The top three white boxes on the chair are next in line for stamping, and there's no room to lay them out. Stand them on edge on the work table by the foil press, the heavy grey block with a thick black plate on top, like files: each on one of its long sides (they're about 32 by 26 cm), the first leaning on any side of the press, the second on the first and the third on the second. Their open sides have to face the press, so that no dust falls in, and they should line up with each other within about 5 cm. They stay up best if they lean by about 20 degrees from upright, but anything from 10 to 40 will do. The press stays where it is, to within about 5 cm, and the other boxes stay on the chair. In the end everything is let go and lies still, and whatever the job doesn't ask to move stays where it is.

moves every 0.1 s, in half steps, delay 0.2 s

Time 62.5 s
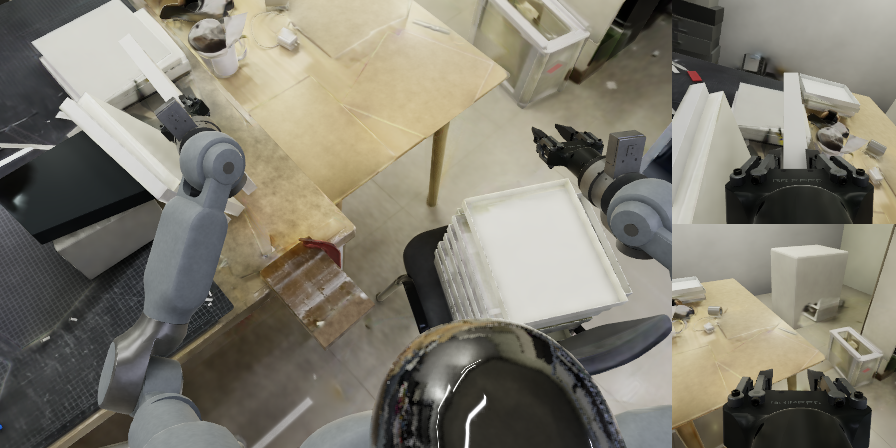C561 R599699411487547587599500515042e668660275 L422710435456545578575471559028e431719300

L498512496495492491490
L496506498497492492490e501490512
L492506497497490494490e497490512
L494504497496492496490
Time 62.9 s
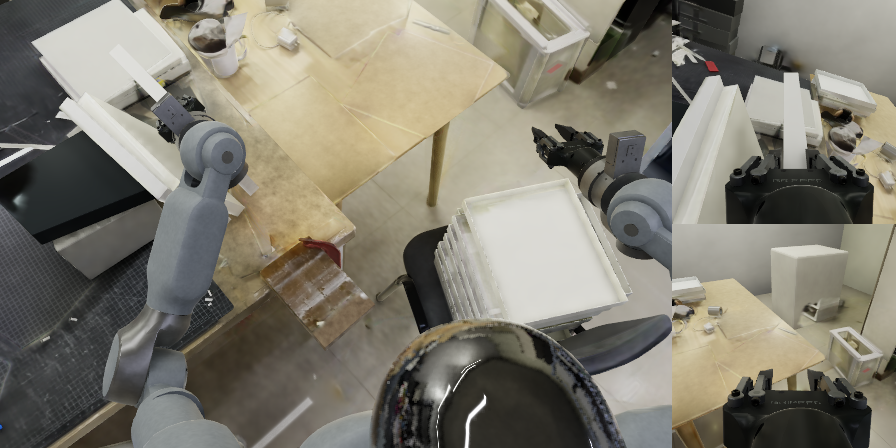C561 R599699411487547587599500515042e668660275 L421712434453549573570469565028e432717303

L498508498497492494490
L500506498499494494490
hold
hold
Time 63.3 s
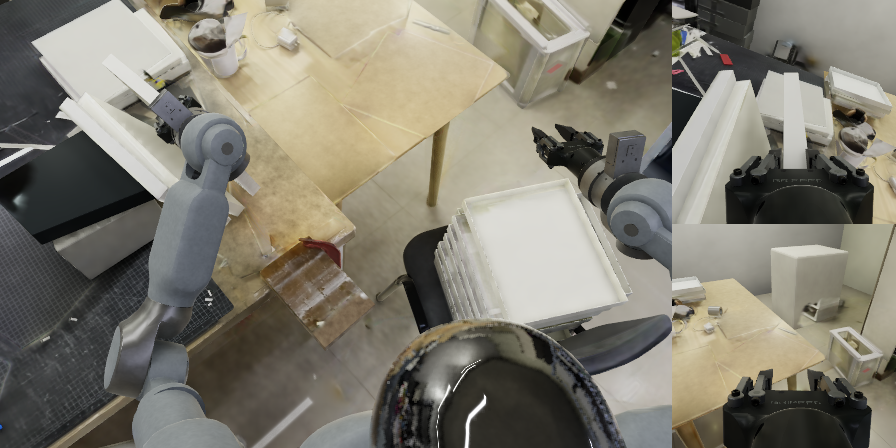C561 R599699411487547587599500515042e668660275 L420713433451553569565469570028e433716305

hold
hold
L497510494
L493516487
L490520483
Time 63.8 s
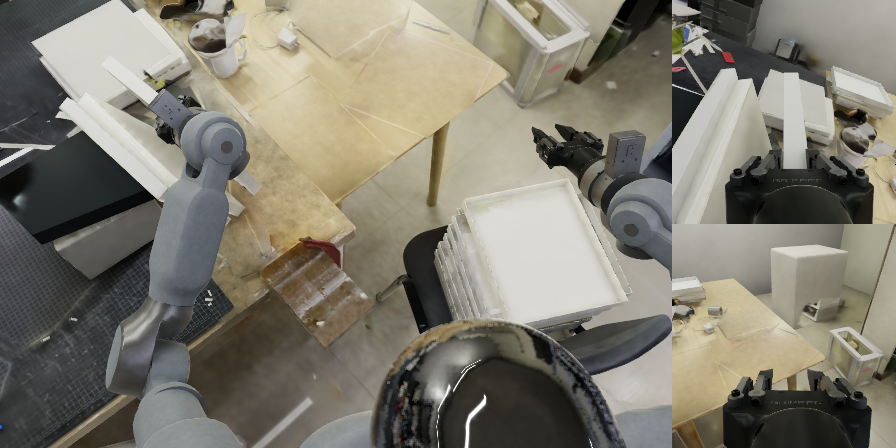C561 R599699411487547587599500515042e668660275 L420713433451553570565468569028e433717304

L497508492502500498490
L499508494
L498510496
L497512494
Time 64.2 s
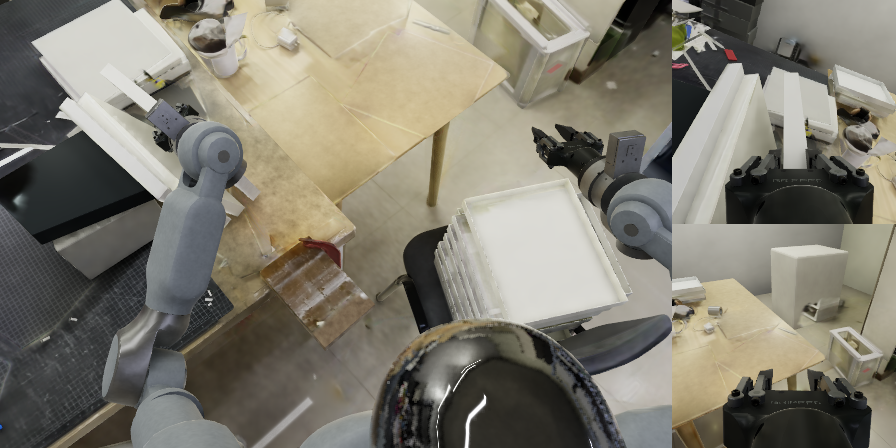C561 R599699411487547587599500515042e668660275 L419717431452553570564467569028e431718301

L494510495502500500490
L496510496
L496512496
L498506498
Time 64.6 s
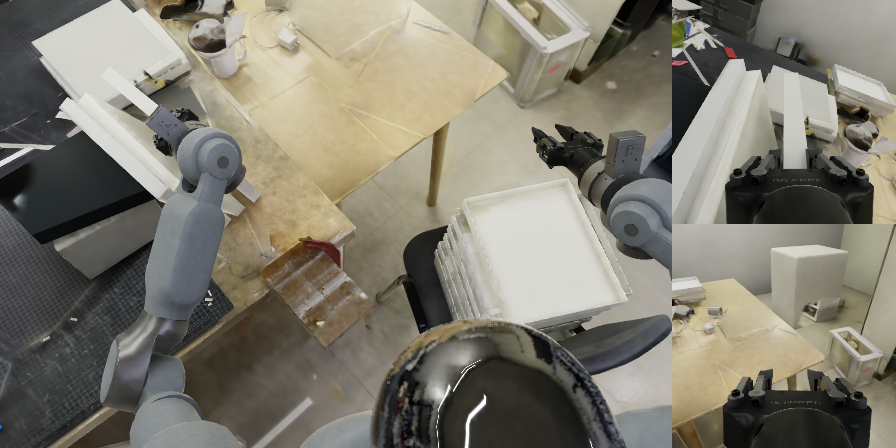C561 R599699411487547587599500515042e668660275 L418719430452553570564467569028e431719300

L498502500500500500514
L500500500502500500512
L500500500500500500510
hold
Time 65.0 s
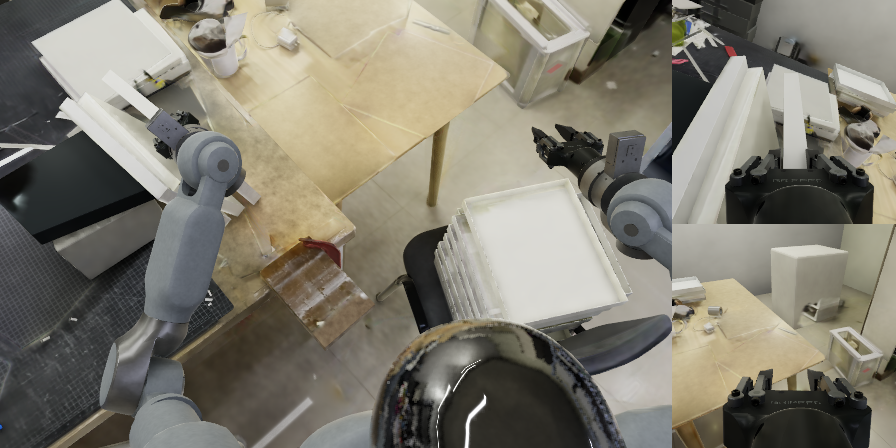C561 R599699411487547587599500515042e668660275 L418719430452552570564466569036e431719299

hold
hold
hold
hold
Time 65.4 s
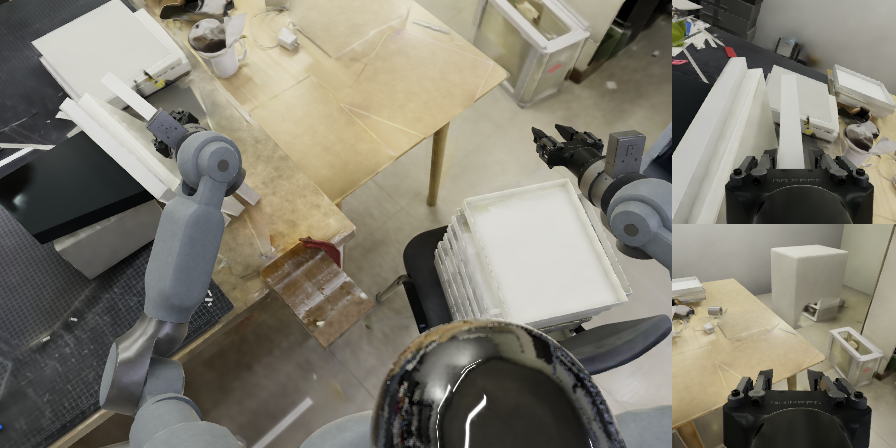C561 R599699411487547587599500515042e668660275 L418720430452552570564466569038e430719299

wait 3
L495480493
L489460489
L487426489506500503500
L489412487508498505500
L502410484515494513500
L512410481522492520500
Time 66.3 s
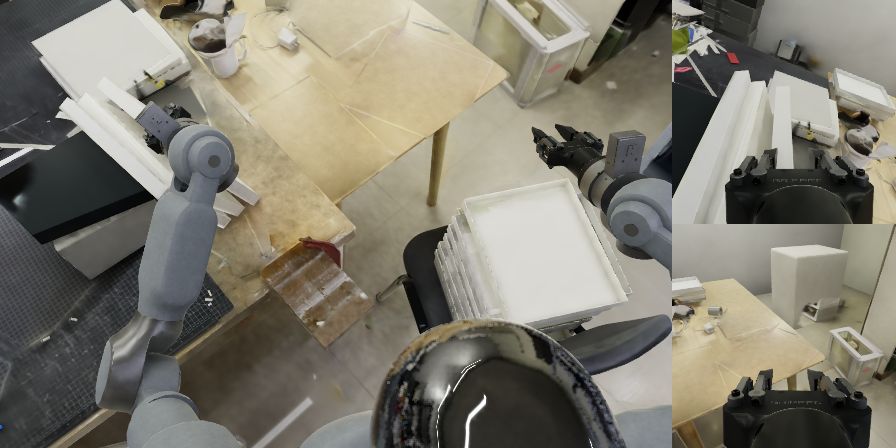C561 R599699411487547587599500515042e668660275 L415706427449549570564467570038e429718300

L524430476516494518500
L525442474513496513500
L517464486508498505500e520512502
L510486497e520512502
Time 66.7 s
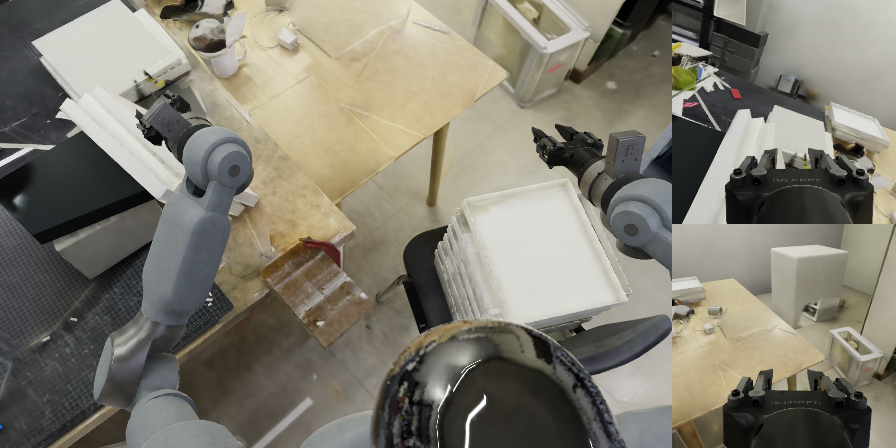C561 R599699411487547587599500515042e668660275 L418693422441535572564467569038e430717301

hold
hold
hold
hold
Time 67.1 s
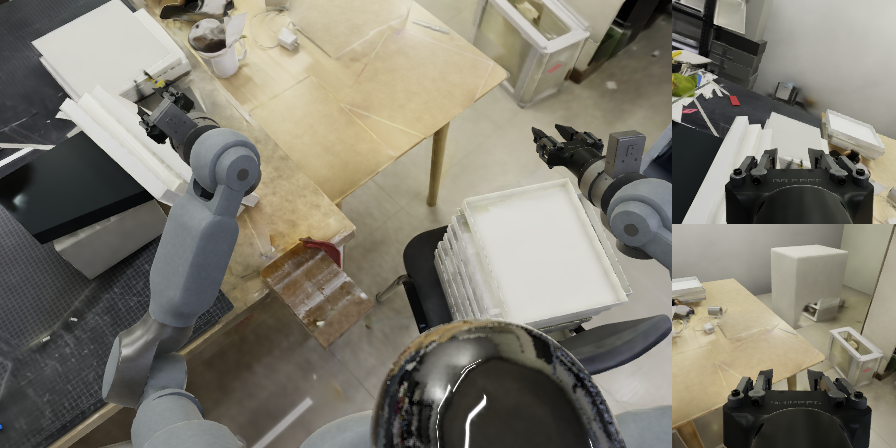C561 R599699411487547587599500515042e668660275 L419692422441535572564467569038e432718302

hold
hold
hold
hold
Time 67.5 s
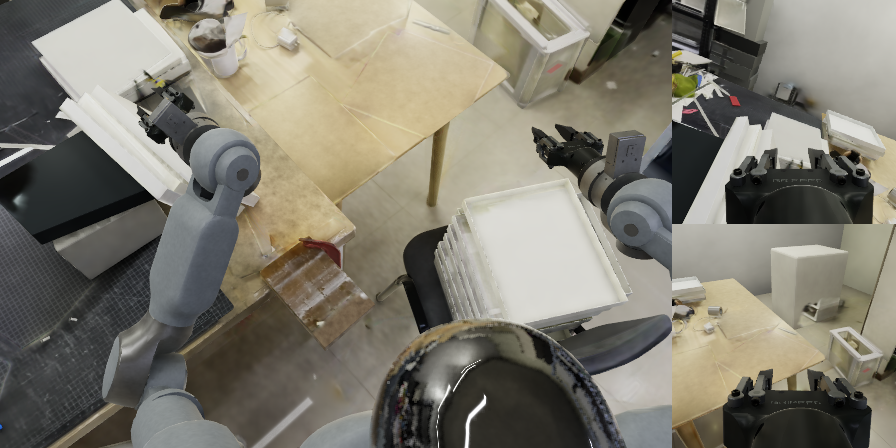C561 R599699411487547587599500515042e668660275 L419692422441535572564466569038e432718302

hold
hold
hold
hold
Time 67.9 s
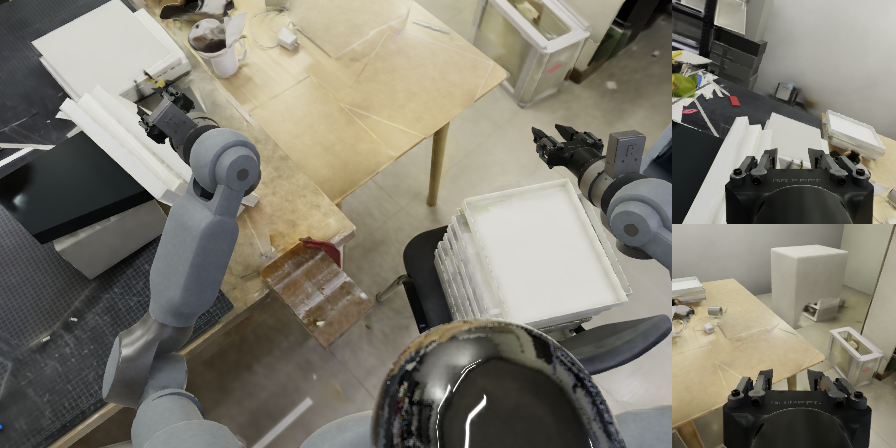C561 R599699411487547587599500515042e668660275 L419692422441535572564466569038e432718302

hold
hold
hold
hold
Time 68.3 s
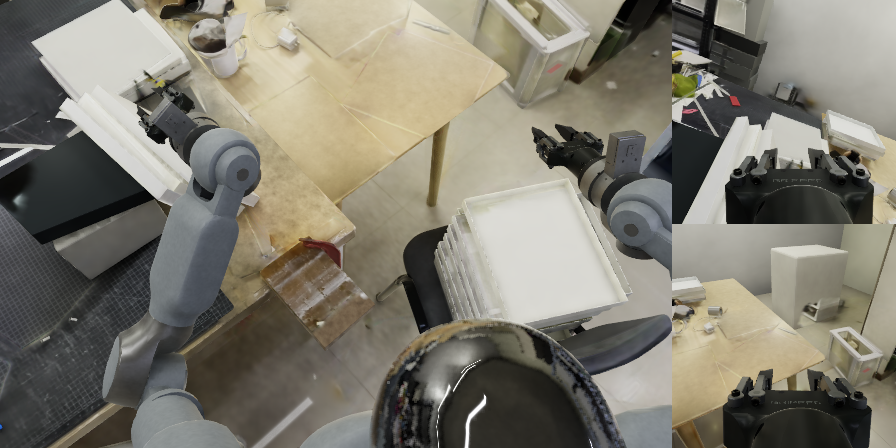C561 R599699411487547587599500515042e668660275 L419692422441535572564466569038e432718302

done
